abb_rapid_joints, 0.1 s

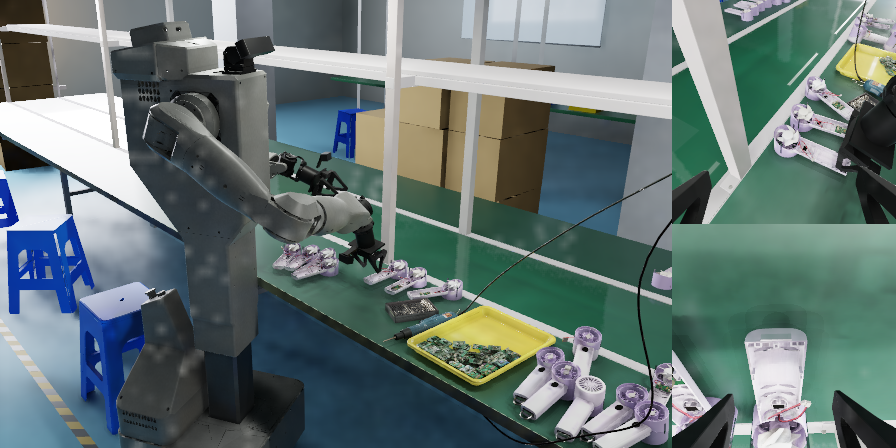R joints -67 -19 101 97 78 52 36, 449 160 70, 12 25 -96, -88 48 1, 59. L joints -55 1 16 -153 12 30 7, 298 283 270, 94 0 -35, 1 -100 3, 89. Camera 973 -1587 879, -33 88 -34, 94 35 0
T_ROB_R: MoveAbsJ [-66.6,-18.9,100.8,96.6,78.3,52.0,36.0], vmax, fine, tool0;
T_ROB_R: g_MoveTo 59.4;
T_ROB_L: MoveAbsJ [-54.8,1.0,15.6,-153.1,12.5,29.9,6.5], vmax, fine, tool0;
T_ROB_L: g_MoveTo 89.1;

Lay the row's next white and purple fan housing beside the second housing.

T_ROB_R: MoveAbsJ [-70.8,-22.6,101.6,100.9,75.6,52.6,36.5], vmax, fine, tool0;
T_ROB_R: g_MoveTo 60.9;
